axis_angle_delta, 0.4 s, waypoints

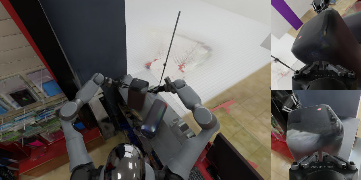R 668 -133 249, 29 72 -63, 84 -50 -18, 10. L 716 48 247, 25 -83 -51, -83 9 -55, 12. Camera -64 -28 1143, 64 1 -77, 4 -100 2

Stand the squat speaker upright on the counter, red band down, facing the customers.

right position: -0.8 1.3 0.0; rotation: 0.74 -0.30 0.61 2.2; gripper: 1.2
left position: -1.2 -2.1 0.1; rotation: -0.64 -0.20 -0.74 2.8; gripper: 1.2
